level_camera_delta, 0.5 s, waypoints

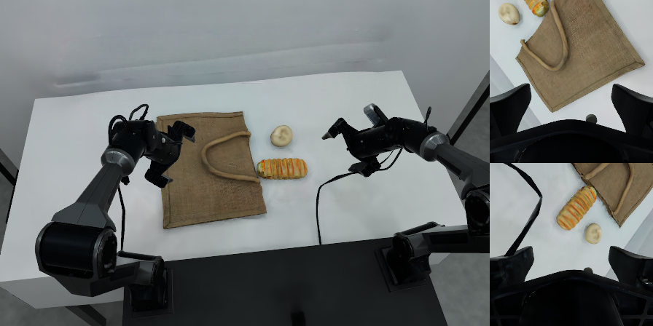R 241 855 601, -38 84 38, -65 -54 54, 100. L -158 816 553, 20 90 38, -48 43 -77, 100. Camera 1070, 0 83 55, 100 0 0

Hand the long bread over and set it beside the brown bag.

R444567557452540516500 L575544567456457483500
